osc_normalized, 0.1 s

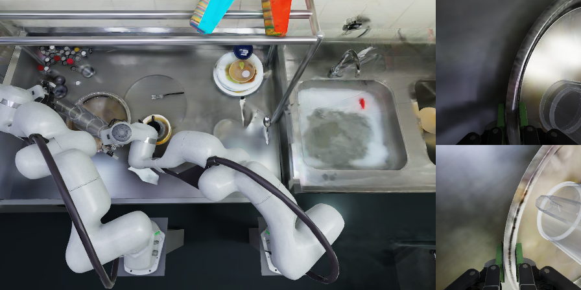R 475 449 26, 30 36 -88, 40 79 46, 16. L 606 735 42, 19 -41 -89, -33 -88 34, 16. Camera 46 -38 1140, 32 1 -95, 0 -100 -1

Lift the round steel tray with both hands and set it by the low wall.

[-0.001, 0.002, 0.005, 0.000, 0.000, 0.000, 1.00, 0.001, 0.001, 0.004, 0.000, 0.000, 0.000, 0.99]
